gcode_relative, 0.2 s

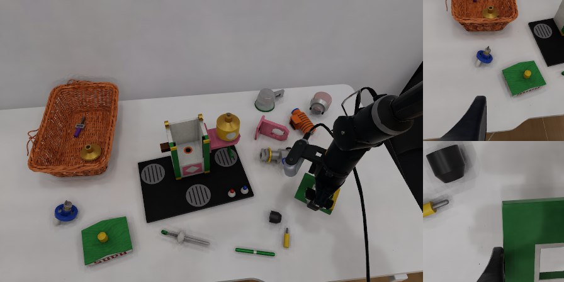R 302 -282 78, 1 1 -100, 81 -59 1, 71. L 91 283 357, 77 -10 -63, -10 -99 2, 100. Camera 8 -5 695, 60 -7 -80, -11 -99 0

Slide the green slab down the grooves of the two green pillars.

T1 G91 G1 X-0.5 Y-0.1 Z0.4 A0.0 B0.0 C0.0 S30.0
